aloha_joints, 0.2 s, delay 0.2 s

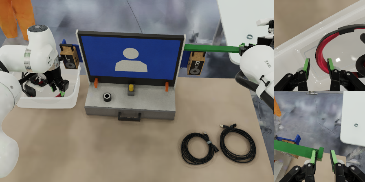R joints 30 -1 -33 -116 43 163 -49, 715 -449 339, 80 17 -58, 21 -98 0, 30. L joints -16 32 12 -82 -6 108 -155, 676 332 71, -12 2 -99, 42 90 -4, 40. Camera 24 -54 1009, 58 2 -82, 3 -100 0
[-0.282, 0.564, 0.218, -1.434, -0.111, 1.883, -2.713, 0.48, 0.521, -0.025, -0.574, -2.024, 0.751, 2.846, -0.861, 0.36]

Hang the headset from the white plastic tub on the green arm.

[-0.356, 0.600, 0.314, -1.474, -0.181, 1.947, -2.673, 0.47, 0.521, -0.025, -0.574, -2.024, 0.751, 2.846, -0.861, 0.35]
